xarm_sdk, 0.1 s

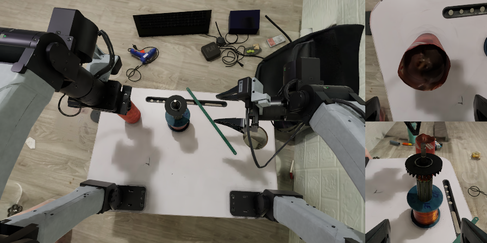R 242 -74 431, 7 94 -33, 100 -8 -1, 63. L 246 207 432, 11 -1 -99, -11 -99 0, 88. Camera 84 4 871, 26 3 -96, 5 -100 -2
right.set_servo_cartesian([241.7, -74.3, 431.4, -178.5, -70.4, 84.0])
right.set_gripper_position(550)
left.set_servo_cartesian([246.1, 206.7, 431.9, -179.7, -6.3, -6.3])
left.set_gripper_position(765)

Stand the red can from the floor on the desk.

right.set_servo_cartesian([241.7, -74.2, 431.3, -178.6, -70.4, 84.0])
right.set_gripper_position(561)
left.set_servo_cartesian([245.8, 203.0, 438.8, -180.0, -7.0, -6.3])
left.set_gripper_position(768)
